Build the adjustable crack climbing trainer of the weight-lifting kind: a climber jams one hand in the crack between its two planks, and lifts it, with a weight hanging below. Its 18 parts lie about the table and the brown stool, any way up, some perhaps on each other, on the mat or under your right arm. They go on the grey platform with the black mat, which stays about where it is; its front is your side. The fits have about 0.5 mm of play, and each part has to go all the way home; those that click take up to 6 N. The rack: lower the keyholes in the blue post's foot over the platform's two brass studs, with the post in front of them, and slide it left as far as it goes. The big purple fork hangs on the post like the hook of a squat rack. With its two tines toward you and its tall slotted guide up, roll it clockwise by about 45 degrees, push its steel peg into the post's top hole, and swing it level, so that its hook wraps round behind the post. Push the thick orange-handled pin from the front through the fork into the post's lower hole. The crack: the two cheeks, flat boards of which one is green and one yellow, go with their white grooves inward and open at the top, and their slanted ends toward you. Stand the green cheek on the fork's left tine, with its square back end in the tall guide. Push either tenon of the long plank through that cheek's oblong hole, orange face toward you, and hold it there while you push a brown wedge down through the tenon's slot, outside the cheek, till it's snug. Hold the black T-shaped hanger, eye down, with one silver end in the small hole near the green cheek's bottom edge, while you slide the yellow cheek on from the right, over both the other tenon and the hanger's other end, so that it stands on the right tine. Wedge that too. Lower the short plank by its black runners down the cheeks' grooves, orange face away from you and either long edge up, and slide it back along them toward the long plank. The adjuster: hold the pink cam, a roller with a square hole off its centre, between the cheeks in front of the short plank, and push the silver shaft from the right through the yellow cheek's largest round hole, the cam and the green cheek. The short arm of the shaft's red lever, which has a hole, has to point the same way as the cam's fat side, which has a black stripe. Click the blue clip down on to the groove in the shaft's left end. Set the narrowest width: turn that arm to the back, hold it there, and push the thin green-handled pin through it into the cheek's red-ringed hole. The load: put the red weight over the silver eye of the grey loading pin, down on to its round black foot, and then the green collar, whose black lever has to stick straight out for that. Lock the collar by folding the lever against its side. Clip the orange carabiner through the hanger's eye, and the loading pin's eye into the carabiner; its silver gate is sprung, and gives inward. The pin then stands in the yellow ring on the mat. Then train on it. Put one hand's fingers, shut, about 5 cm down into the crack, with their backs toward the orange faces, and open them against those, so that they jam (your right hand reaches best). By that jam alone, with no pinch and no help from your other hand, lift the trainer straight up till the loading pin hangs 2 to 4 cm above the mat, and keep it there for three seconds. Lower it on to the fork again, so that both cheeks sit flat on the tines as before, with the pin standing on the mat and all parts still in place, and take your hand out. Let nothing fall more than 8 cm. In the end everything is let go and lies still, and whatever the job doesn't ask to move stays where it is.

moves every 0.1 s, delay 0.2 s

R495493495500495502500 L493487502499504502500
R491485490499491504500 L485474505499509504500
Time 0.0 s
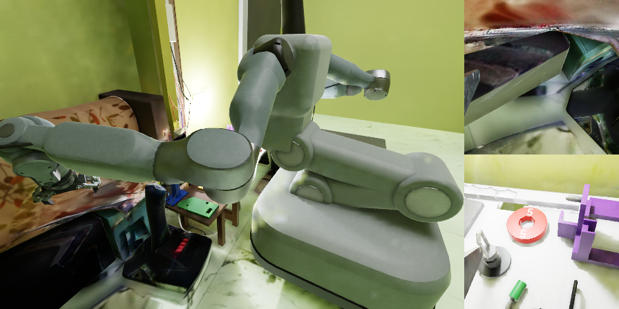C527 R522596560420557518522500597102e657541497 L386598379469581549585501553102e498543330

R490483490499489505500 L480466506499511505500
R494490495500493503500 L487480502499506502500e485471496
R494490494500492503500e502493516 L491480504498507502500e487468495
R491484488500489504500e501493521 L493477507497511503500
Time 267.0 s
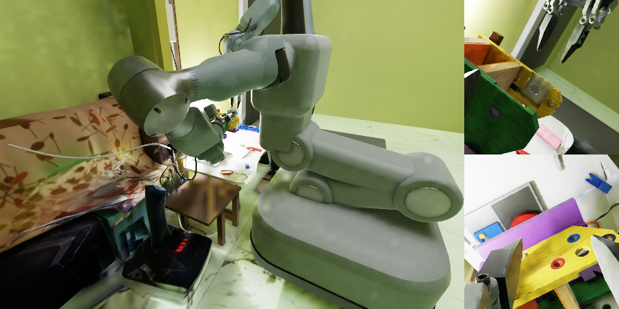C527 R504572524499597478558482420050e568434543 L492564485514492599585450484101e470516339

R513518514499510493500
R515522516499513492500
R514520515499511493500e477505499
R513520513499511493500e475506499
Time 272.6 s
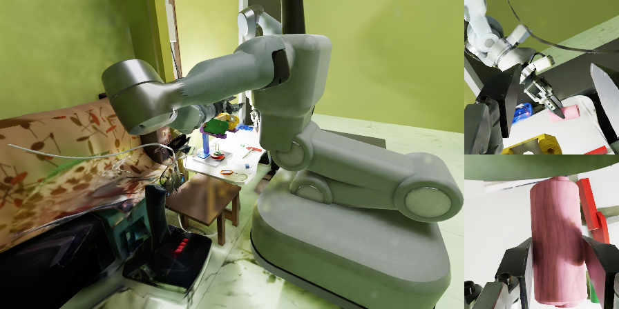C527 R538615553505583445438459433034e526470559 L510553492561503579572542444049e461519347

R480473486495508511490 L500499506504506513500
R483476488496508509490 L499499506504505512500
R482476488496507509490 L499499506503505511500e495506508
R480473487496508511490 L500499507504505513500e494507509
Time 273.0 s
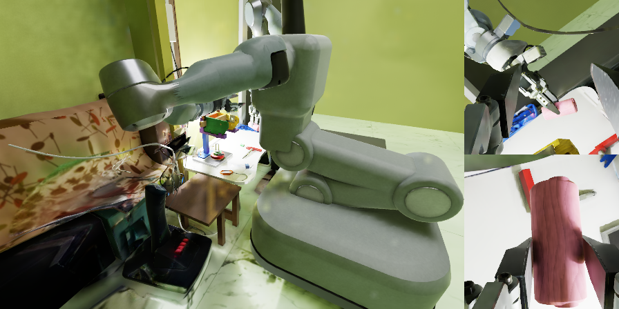C527 R530605548487580441438447442034e535461559 L511553494566509574559555441049e458519351

R481475488496508510490 L500499507504504511500
R482475487496507510490 L500499506503505511500
R480473487496507511490 L499500507503506513500
R482475488496507509490 L498499508504505512500
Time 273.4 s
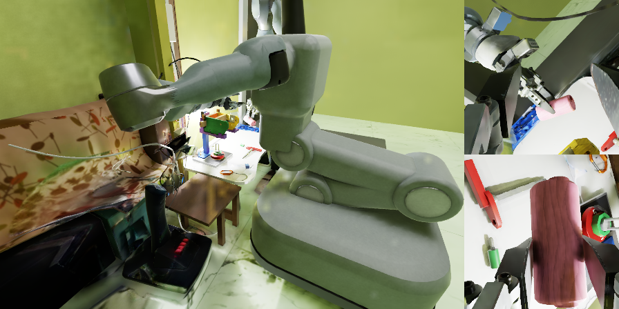C527 R522595544470573439441436452034e543455558 L512553496569517570544567440049e455521355

R482474487496508509490 L499500507504505511500
R480472486496508511490 L499500507504505512500
R482475487496507510490 L499498507503505512500e494504511
R482475487495507510490 L499498507503505512500e494505512
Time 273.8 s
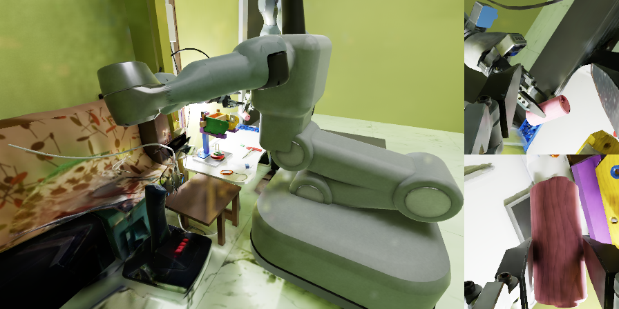C527 R514585540454565440446425461034e550450557 L512553499571525565527576441049e452521360

R481473487495508511490e526492501 L499499508504505512500
R482475487496507510490e525493500 L499500507504505511500
R491486492498503505490 L498500509504506513500
R498495496 L498501510505507516500
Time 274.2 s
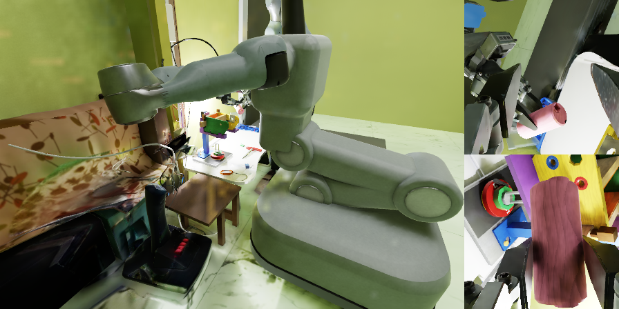C527 R507575535439554442454416471034e558447557 L513553501571534561509582443049e448521365

L497499512506508517500
L497500512505508517500
L496501513505508517500e491501524
L496501512506508517500e492503523
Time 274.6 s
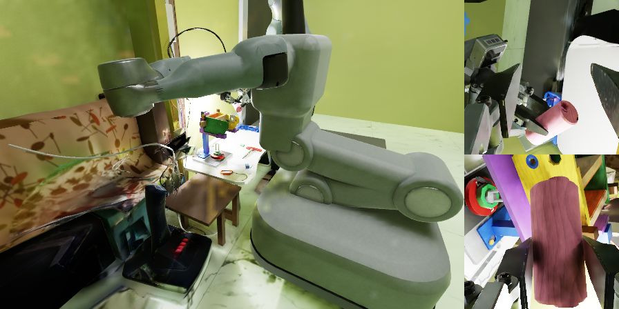C527 R505572534437551442456415472034e561446557 L513554505569546556484585449049e444520373

L495502513506508517500
L494503513505508517500
L493503515506508517500
L492504515506507517500
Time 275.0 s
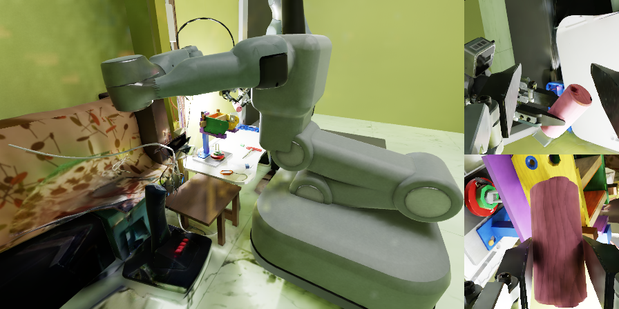C527 R505572534437551442456415472034e561445557 L512555510562559552458581459049e441519383

L491505515505507517500
L490505515505508517500
L490505516505508516500
L490505514504506514500
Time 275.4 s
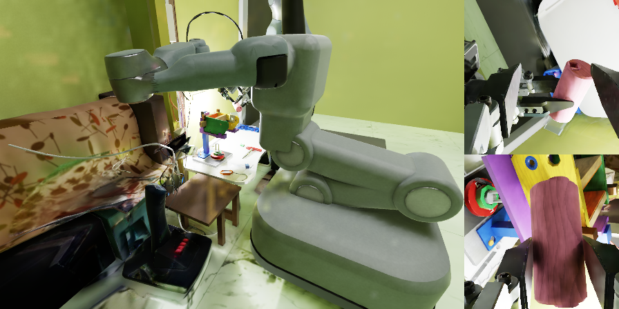C527 R505572534437551442456415472034e561445557 L509558515552569550435570472049e439517392

L492504511503504511500
L493503508503503508500
L494503507502503506500
L495502506501503505500
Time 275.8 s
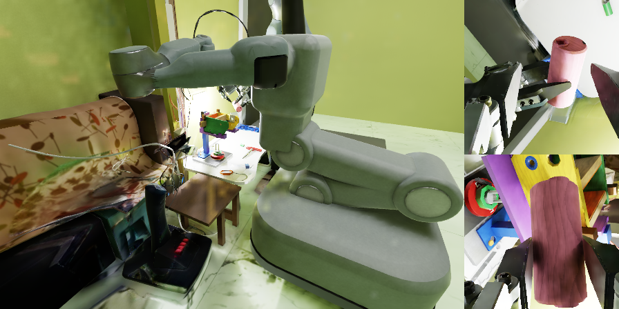C527 R505572534437551442456415472034e561446557 L505560520543575550421558481049e438515400

L496502506501502505500e499487505
L495502506502502505500e499483503
L494502505502502505500
L495503504501501504500
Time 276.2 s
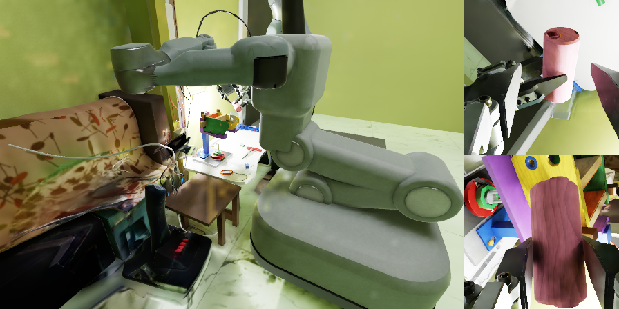C527 R505572534437551442456415472034e561446557 L504561523539577550416552486049e437513402

L497502503
L498501501e500488501
L498500501e500488500
L496499501
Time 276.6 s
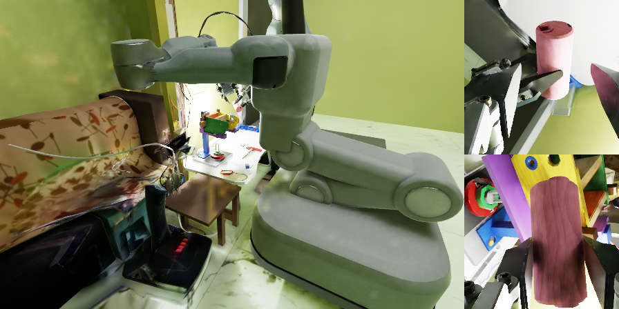C527 R505572534437551442456415472034e561446557 L503562524537578551414549489049e437511403

L497500501
L498500501
L498500500
L498499500
L498499501
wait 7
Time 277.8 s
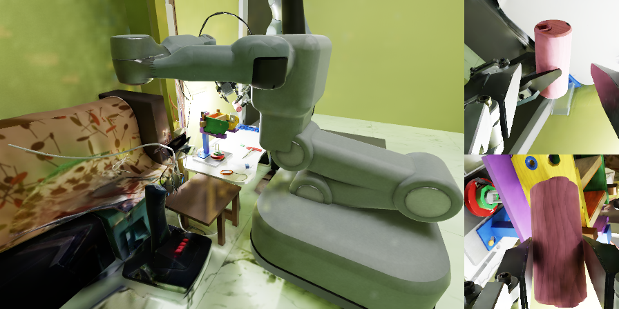C527 R505572534437551442456415472034e561446557 L503562524537578551413549488049e437508404

L504509505
L508516510500499500500
L511518509
L508515507499499499500e500496511
L504509504e500489506
L502507503
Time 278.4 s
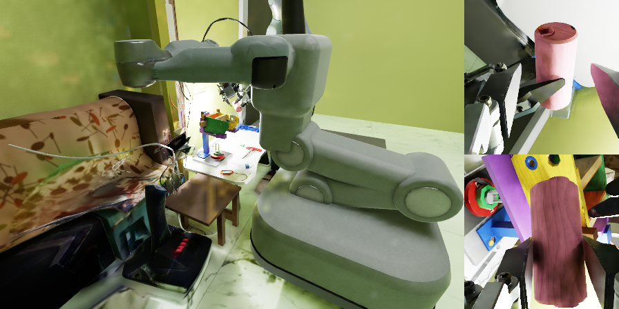C527 R505572534437551442456415472034e561446557 L506567527537578552414549487049e437510407

L502507505
L504507504
L503507504e500492506
L503506503e501489506
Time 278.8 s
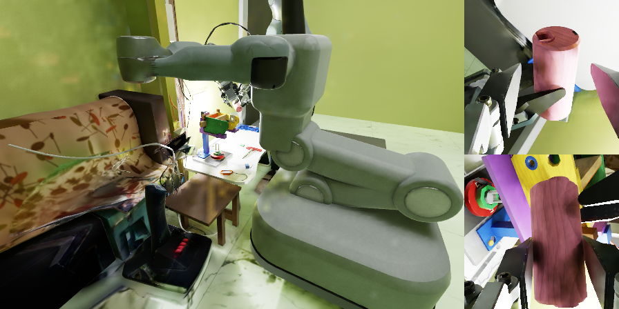C527 R505572534437551442456415472034e561446557 L506570529536578551414549486049e437508410

L501506503
L502506503
L502504503
L502502501500500500460e500493503
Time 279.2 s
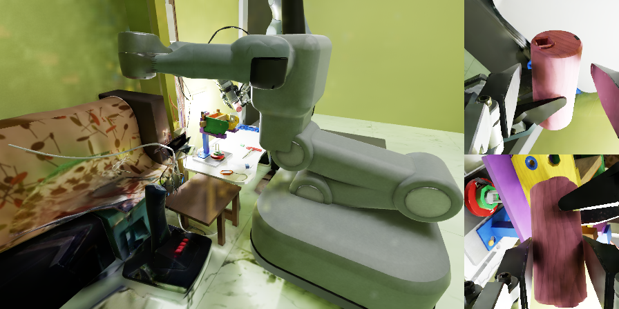C527 R505572534437551442456415472034e561446557 L507572531536578551414549486049e437506412

L501501500500500500460e500492501
L501500499500500500462
L501501499500500500468
L501501499500501500468
